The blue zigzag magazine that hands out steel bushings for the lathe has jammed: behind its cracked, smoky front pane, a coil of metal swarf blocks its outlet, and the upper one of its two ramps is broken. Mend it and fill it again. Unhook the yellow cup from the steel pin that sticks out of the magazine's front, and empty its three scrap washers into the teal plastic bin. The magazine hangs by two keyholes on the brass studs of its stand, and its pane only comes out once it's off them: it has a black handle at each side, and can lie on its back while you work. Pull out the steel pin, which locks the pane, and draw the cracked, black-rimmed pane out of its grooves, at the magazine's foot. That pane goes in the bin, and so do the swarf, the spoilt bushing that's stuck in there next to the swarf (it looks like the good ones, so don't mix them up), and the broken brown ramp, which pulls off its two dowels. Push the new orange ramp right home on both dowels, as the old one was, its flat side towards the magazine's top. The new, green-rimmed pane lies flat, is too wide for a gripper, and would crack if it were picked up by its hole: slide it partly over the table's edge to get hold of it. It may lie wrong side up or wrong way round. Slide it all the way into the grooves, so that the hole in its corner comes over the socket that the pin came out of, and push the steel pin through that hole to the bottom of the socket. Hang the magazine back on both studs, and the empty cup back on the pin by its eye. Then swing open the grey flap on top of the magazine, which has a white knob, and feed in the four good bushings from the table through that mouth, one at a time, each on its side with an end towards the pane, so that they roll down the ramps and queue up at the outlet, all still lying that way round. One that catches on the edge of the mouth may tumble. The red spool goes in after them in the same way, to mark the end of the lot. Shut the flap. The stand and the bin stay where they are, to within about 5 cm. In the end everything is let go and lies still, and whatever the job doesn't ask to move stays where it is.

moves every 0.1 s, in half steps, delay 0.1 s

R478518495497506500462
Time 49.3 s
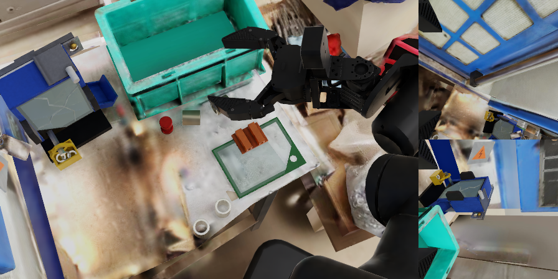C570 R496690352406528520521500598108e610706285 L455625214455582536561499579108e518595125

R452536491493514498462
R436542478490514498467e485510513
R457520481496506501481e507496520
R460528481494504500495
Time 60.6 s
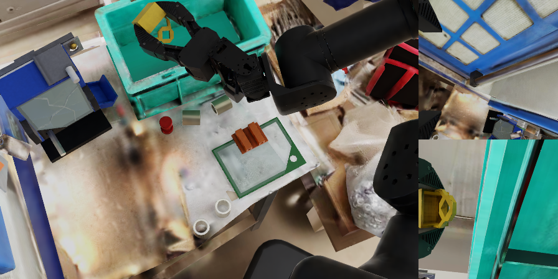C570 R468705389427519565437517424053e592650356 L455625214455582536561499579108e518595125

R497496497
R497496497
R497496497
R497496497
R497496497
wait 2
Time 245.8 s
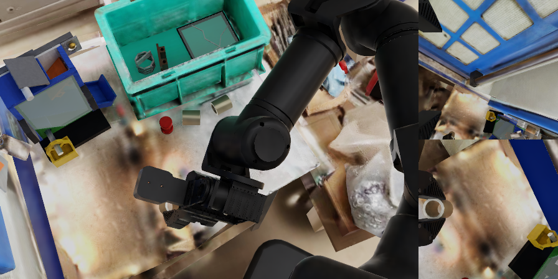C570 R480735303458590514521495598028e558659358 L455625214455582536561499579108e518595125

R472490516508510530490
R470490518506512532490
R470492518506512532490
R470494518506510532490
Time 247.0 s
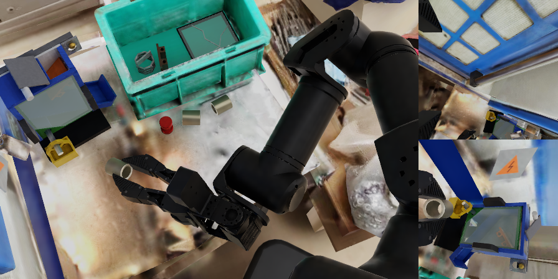C570 R457722318418535545548502588028e559677351 L455625214455582536561499579108e518595125

R455442549514524525490
R456434556514526522490
R457416561514528517490e486532478
R460410564513530512490e507558462
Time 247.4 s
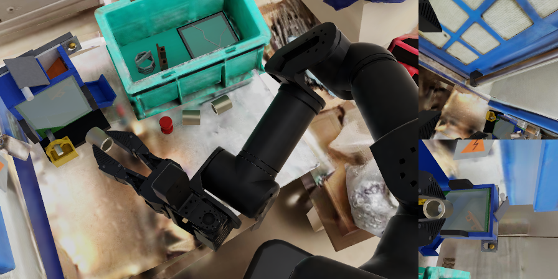C570 R449710329423516561563502578028e552682347 L455625214455582536561499579108e518595125

R468412570512532511490
R470418570509534508490
R468424570509530508490e471546451
R466436571507528508490
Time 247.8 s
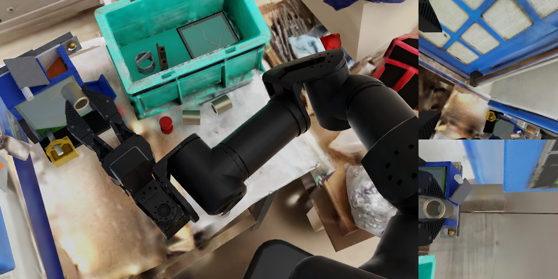C570 R441692342437504577577499563028e551691340 L455625214455582536561499579108e518595125

R467470560504518505490
R469490540503506503490
R476502531e498522476
R486500520e502530472
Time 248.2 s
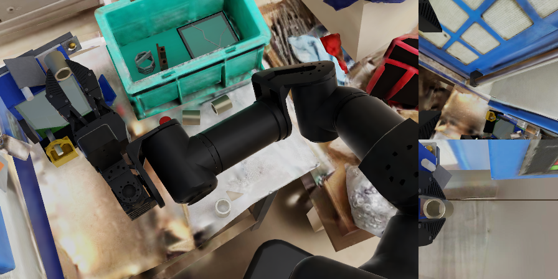C570 R434687352444500583583499556028e545694336 L455625214455582536561499579108e518595125

R493510516
R490510516
R490504516
R490500513e499520477
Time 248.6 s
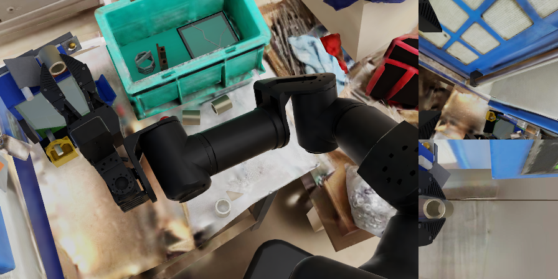C570 R432688355445501583583499555028e545697332 L455625214455582536561499579108e518595125

R489500512e499524472
R495510512
R495508515
R493504511
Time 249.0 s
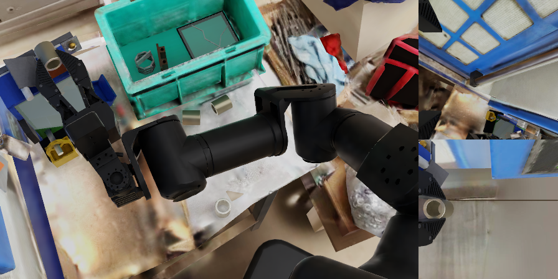C570 R430689357444500583583499556028e545700329 L455625214455582536561499579108e518595125

R497500505e497512484
R498498504e500512484
R501502502
hold
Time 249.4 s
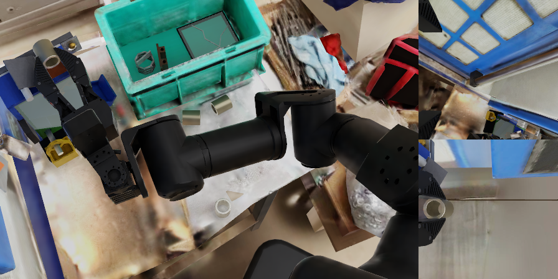C570 R429689358445500583583499555028e545701327 L455625214455582536561499579108e518595125

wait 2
R501500502500502500514
R501500502500500500512
R501500502500500500510
hold
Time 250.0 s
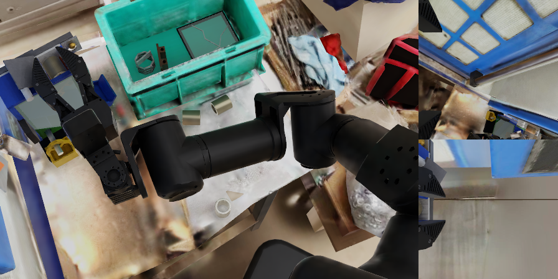C570 R429688358445500583583500555037e545701327 L455625214455582536561499579108e518595125

hold
hold
hold
R521502479497498497505
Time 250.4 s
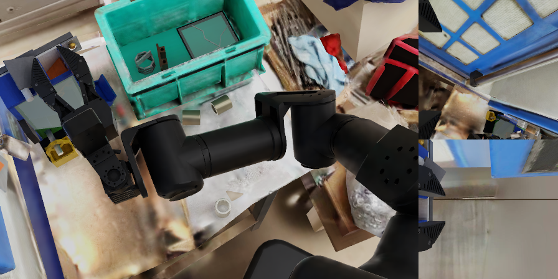C570 R429688358445500584584500555039e546701327 L455625214455582536561499579108e518595125

R542500456496496495505
R549498447496496498500
R533500464e527524477
R528524471491486489500e547524484
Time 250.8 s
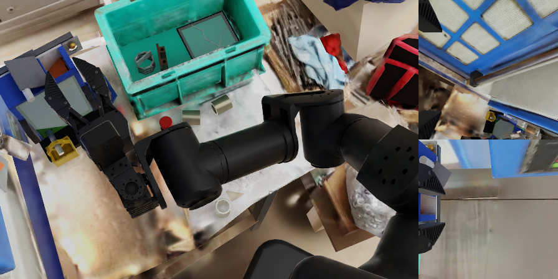C570 R437687350443502582582499557043e552703328 L455625214455582536561499579108e518595125

R539546472480478480500
R547548475479476479500
R544546478482476479500
R544546481482476479500
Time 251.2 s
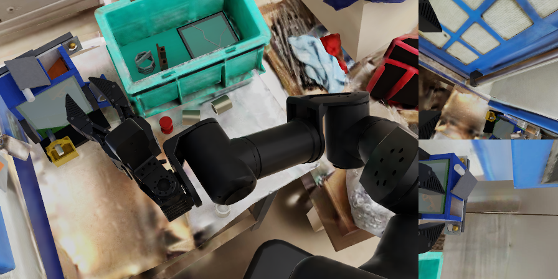C570 R445698344432523570571497570043e563703329 L455625214455582536561499579108e518595125

R544546481480476477500e562488518
R546544479482478476500e556486516
R549544477480480477500
R549544477482480476500
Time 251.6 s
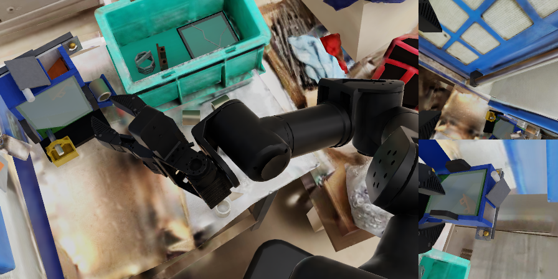C570 R454708338427545552557498582043e574700334 L455625214455582536561499579108e518595125

R551542477484482472500
R532524488491490484500
R531520487493492485500
R545536472486486475500
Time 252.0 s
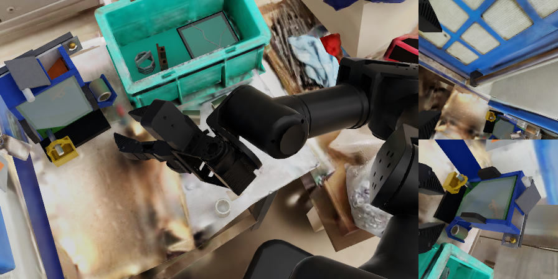C570 R461714334430559541549498587043e579695338 L455625214455582536561499579108e518595125

R534522484492490481500
R534520487493494482500
R545532472489490475500
R534524484492492481500e502462530
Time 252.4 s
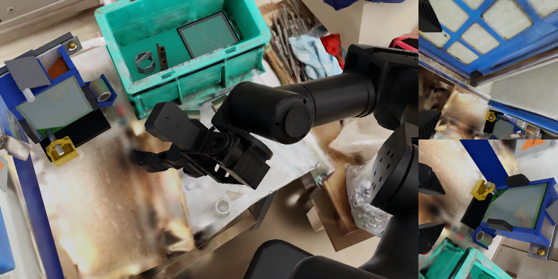C570 R471721327440575528541499591043e581690342 L455625214455582536561499579108e518595125

R534522484493494480500e499456533
R549530474491492471500
R536522480493494480500
R535522483493494480500
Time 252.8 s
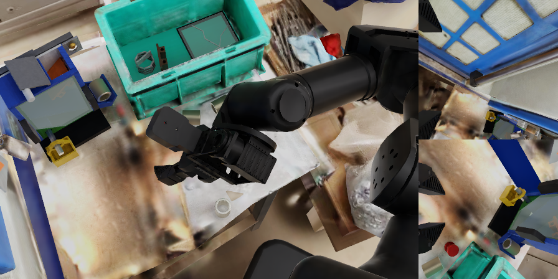C570 R478726323450584521536498593043e580684347 L455625214455582536561499579108e518595125

R549532471491492471500e487458527
R536524480495494478500e488454529
R538522483496494480500
R549528471492492472500
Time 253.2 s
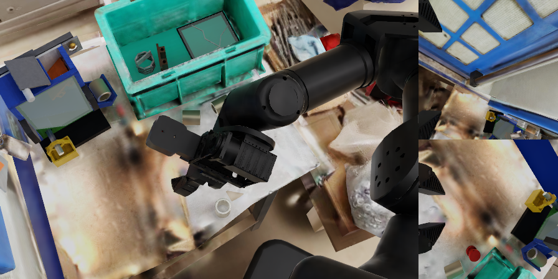C570 R488731317465593513531498595043e577678351 L455625214455582536561499579108e518595125

R539524477493494477500e482478513
R533522477493496480500e480472517
R541522483493494477500
R538522480493494477500
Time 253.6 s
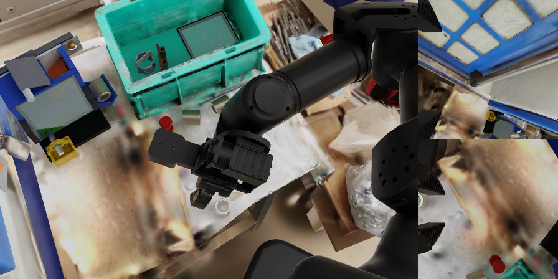C570 R496736312480598507527498596043e575675353 L455625214455582536561499579108e518595125

R518514490497498487500
R515512487495498491500e488476510
R519512489497496490500e486468515
R520510496499496490500
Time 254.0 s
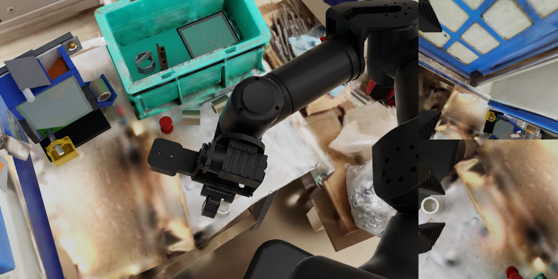C570 R502739309491600503524499597043e572674353 L455625214455582536561499579108e518595125

R515508493498498491500
R512508495498500491500
R509508492498498494500e487480509
R509508492498498494500e486472512
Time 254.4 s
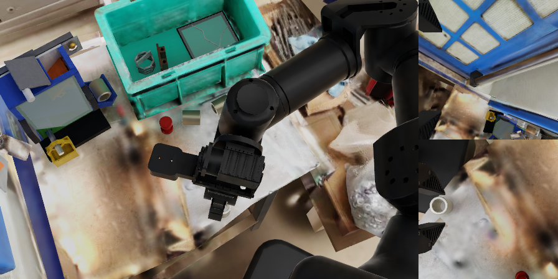C570 R504741307496600501523500597043e571672354 L455625214455582536561499579108e518595125

R510504499500498494500
R509504498500498494500
R506504500
Re494486505
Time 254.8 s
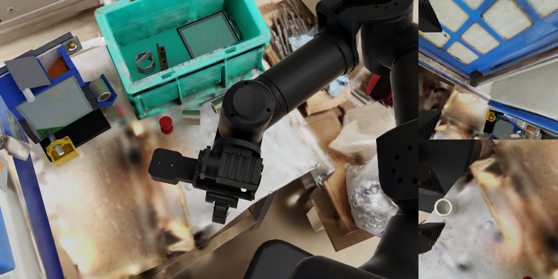C570 R506742306500600500521500598043e569669355 L455625214455582536561499579108e518595125

Re495484507
hold
hold
hold
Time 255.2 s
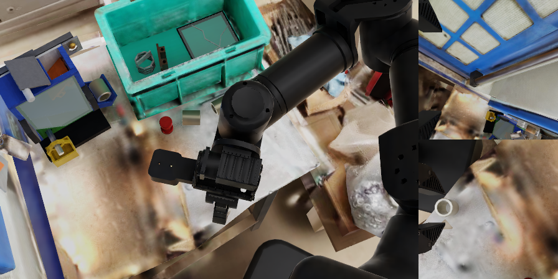C570 R506742306500600500521500598043e568668356 L455625214455582536561499579108e518595125

hold
R499518498
R500538497
R505548496
R505550496e492502499
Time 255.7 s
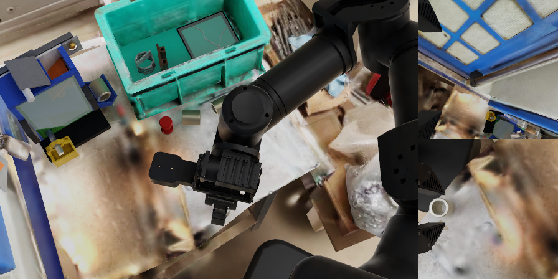C570 R506747306499600501521499598043e568669355 L455625214455582536561499579108e518595125

R503532497e491494502
R503514503
R497504503500502500460
R498502501499502498460
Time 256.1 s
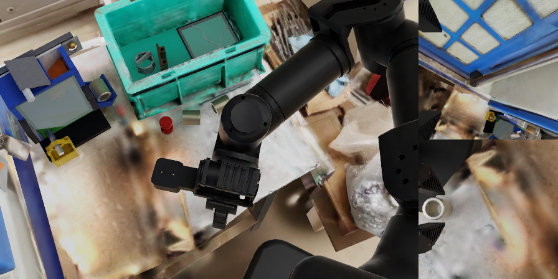C570 R506752306500600500521500598034e567669355 L455625214455582536561499579108e518595125

R500502500499500498467
R500500500500500500472
R500500500500500500472
R500502500500500500472
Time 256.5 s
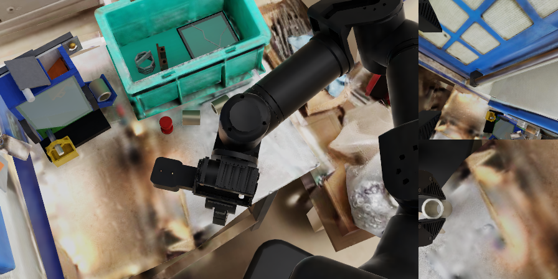C570 R506752306500600500521500598029e567668356 L455625214455582536561499579108e518595125

R494456502501500504490
R488412505502502509490
R462424514510506523490
R449460520513508534490e521468509
R452480515511508535490e521476506
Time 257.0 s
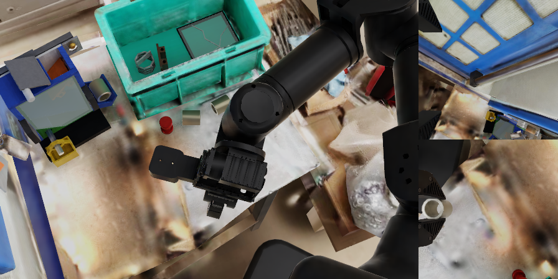C570 R500739308486599505525498597029e570664357 L455625214455582536561499579108e518595125

R455482518513508534490
R455484515513508534490
R458486515512508532490
R461488513512508532490
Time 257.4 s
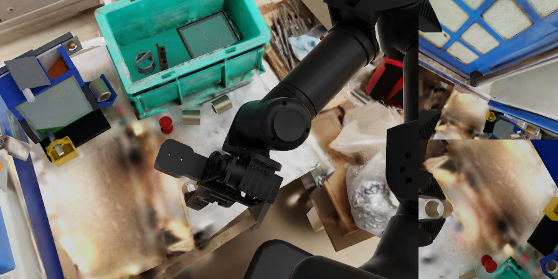C570 R489735312461591517532496595029e574662357 L455625214455582536561499579108e518595125

R459490514512508532490
R461492510510508531490
R459492511512508532490
R458492510510508533490
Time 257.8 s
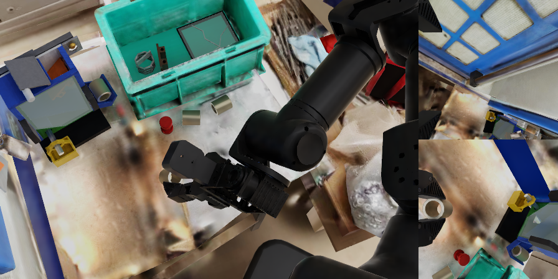C570 R480732316443578527539496592029e575665356 L455625214455582536561499579108e518595125

R459494511510508531490
R458492515510510531490
R456490516512510532490
R457486521513512531490
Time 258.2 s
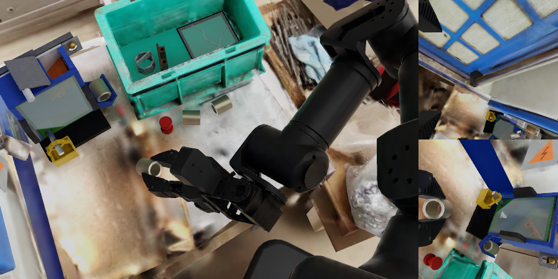C570 R468727320426555539546499589029e573674353 L455625214455582536561499579108e518595125

R456482522515512530490
R451470526515514530490
R451464532513518528490
R447448540515520527490
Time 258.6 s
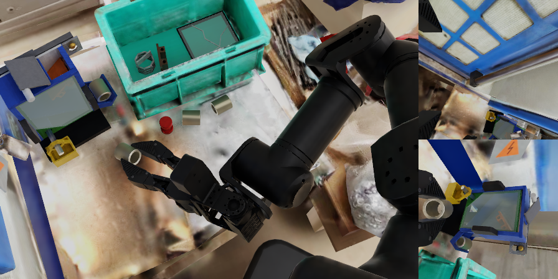C570 R460722325421536550554500584029e569681350 L455625214455582536561499579108e518595125

R446436544516522525490
R444418551518526521490
R446408554517528517490
R449398554516528515490e456538464
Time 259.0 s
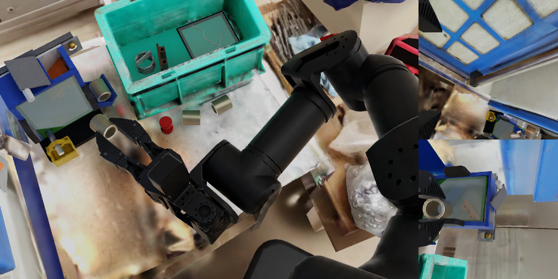C570 R450709334427517567567499574029e559686345 L455625214455582536561499579108e518595125

R452398554515530514490e467560444
R459418559510530512490
R458430562509528511490
R459460554507516508490
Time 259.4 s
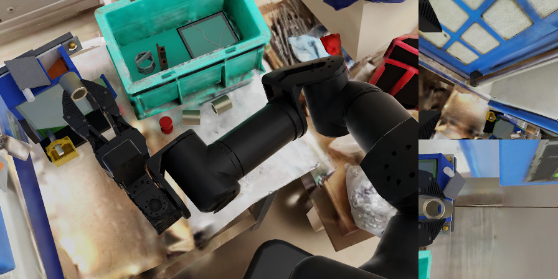C570 R439688347443502582582499557029e549694337 L455625214455582536561499579108e518595125

R466488540501506504490
R476504534e495520475
R486500520e501528470
R492510518
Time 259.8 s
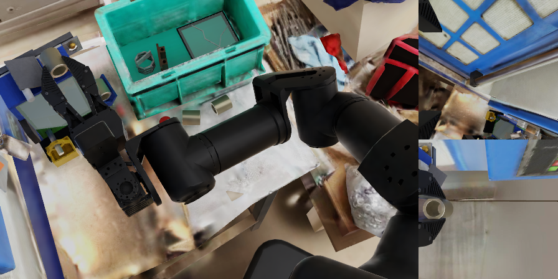C570 R433686353444500583583500556029e545695334 L455625214455582536561499579108e518595125

R489510518
R489504518
R490500513e499518477
R492500512e499524472
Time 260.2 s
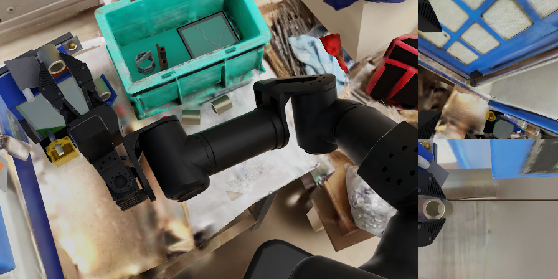C570 R431688355444500583583500556029e545697332 L455625214455582536561499579108e518595125

R495510512
R493508514
R493504511
R497498508e498510486
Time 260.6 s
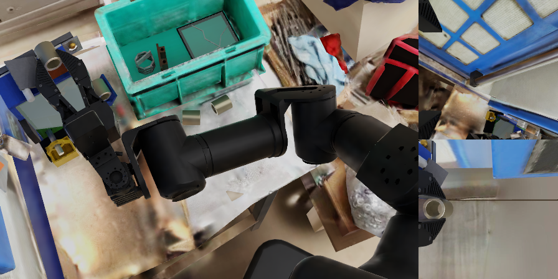C570 R430689357445501583583500555029e545700328 L455625214455582536561499579108e518595125

R498498504e500510487
R501504502
hold
hold
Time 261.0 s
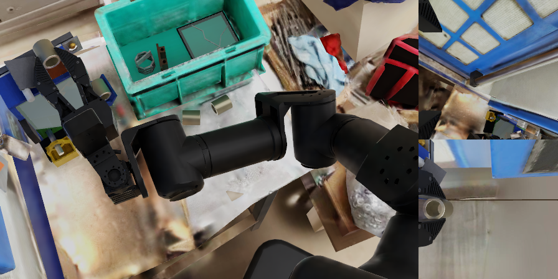C570 R429689358445500583583500555029e545701327 L455625214455582536561499579108e518595125

R503502500
R504504499
R504502499500502500514
R502500499500500500512e502508490
R499500498500500500510e502508490
R502504499
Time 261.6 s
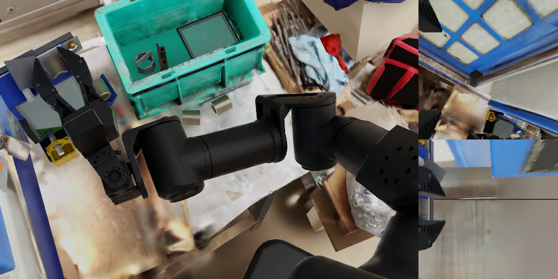C570 R430688357445500584584500555037e545702326 L455625214455582536561499579108e518595125

R502504499
R500504500
R500504500
R523502480499498496500
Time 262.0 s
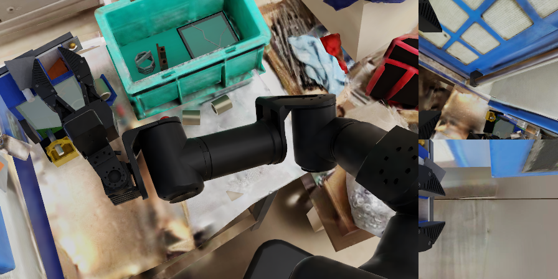C570 R430688357445500584584500555039e546702326 L455625214455582536561499579108e518595125

R544500459498496494500
R552498450497496497500
R552520466493490485500e557518496
R553544481488482474500e573512506
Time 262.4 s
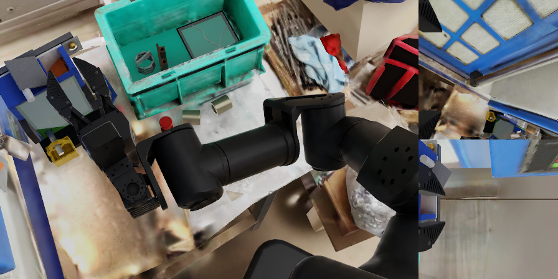C570 R439689349442506581581497559040e553703327 L455625214455582536561499579108e518595125

R557548499487482472500
R554546501488480474500
R552546503488480474500
R554546504489482472500e563480525
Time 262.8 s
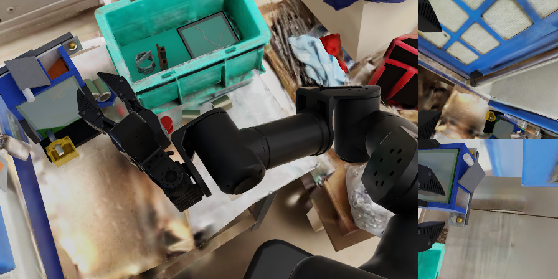C570 R449700348434527570570488571040e567701332 L455625214455582536561499579108e518595125

R552548505489480472500e562476523
R553550507489480472500
R556550513491482471500
R554550511492480472500
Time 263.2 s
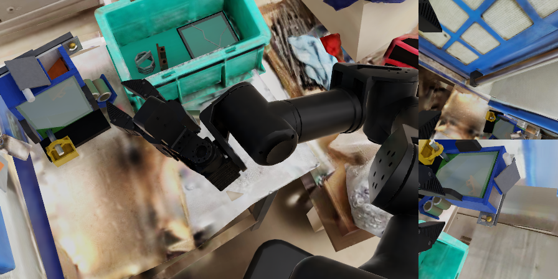C570 R458709348431544558557483580040e578696337 L455625214455582536561499579108e518595125

R535530510497488484500
R535534510496488483500
R544548505490482477500
R537532513498490483500
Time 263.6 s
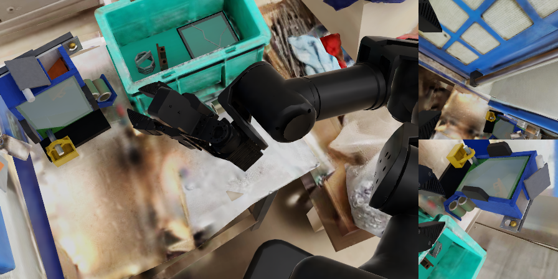C570 R466717349432557547544480588040e587686343 L455625214455582536561499579108e518595125

R539536514498488483500
R545552509493482477500e534424531
R540540516497488481500e524436525
R540540516497488481500
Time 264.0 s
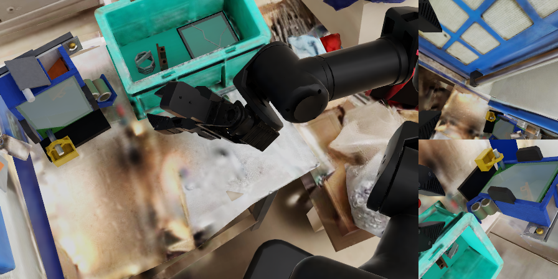C570 R474726351436568537530478593040e594673349 L455625214455582536561499579108e518595125

R547550512493482477500
R540540516497488481500
R540540516496488483500
R540546510494484481500
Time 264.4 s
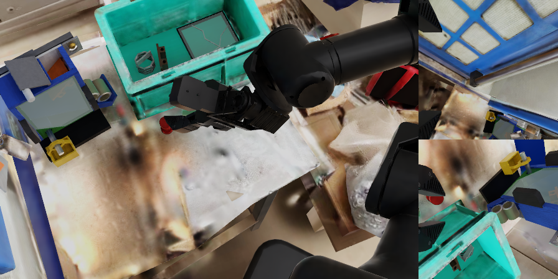C570 R481734352441577526516480597040e597664351 L455625214455582536561499579108e518595125

R541542517497488481500
R525526508498494489500
R518518508498494491500
R519520507497492490500
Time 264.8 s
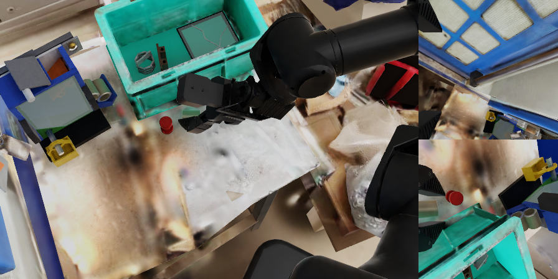C570 R486739354447582521508480598040e598660352 L455625214455582536561499579108e518595125

R521520509499494490500
R516518507499496493500
R514516504498496494500
R512512505498496494500
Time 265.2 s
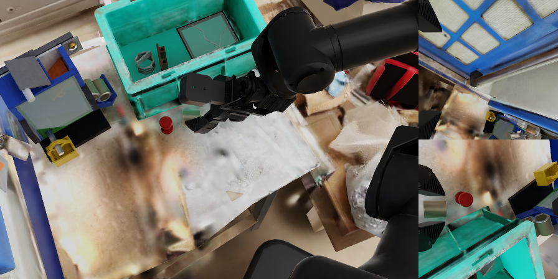C570 R490743355450585517502482598040e598658352 L455625214455582536561499579108e518595125

R512512505500496494500
R512512505500498494500
R514514504498498494500
R510510502
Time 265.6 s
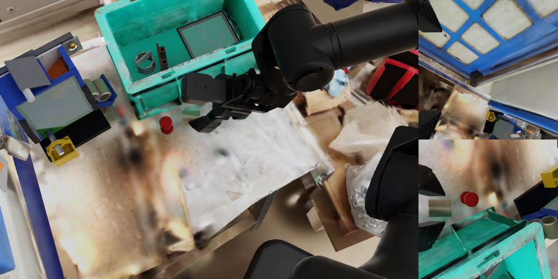C570 R491745355452587515500482598040e597657353 L455625214455582536561499579108e518595125

R505504503
hold
hold
hold
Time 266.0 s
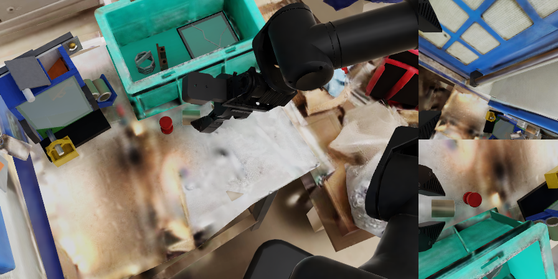C570 R492745356453587515499483599040e597657353 L455625214455582536561499579108e518595125

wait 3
R494512502
R488524505
R487530506
R485528507
R479526503
